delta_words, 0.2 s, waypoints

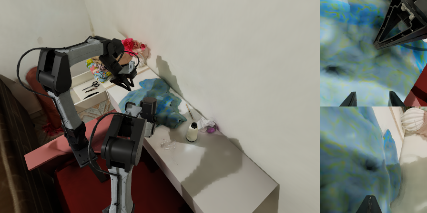R -81 739 619, -18 44 88, 20 -86 47, 0. L -146 650 664, 54 81 -22, -39 1 -92, 28. Camera 935, 0 77 64, 100 0 0

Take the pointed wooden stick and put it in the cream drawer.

R left 4 up 34 away 6 tipaway 5 ccw 2 tipright 1 L right 2 down 4 away 4 tipnear 1 tipleft 1 open 1
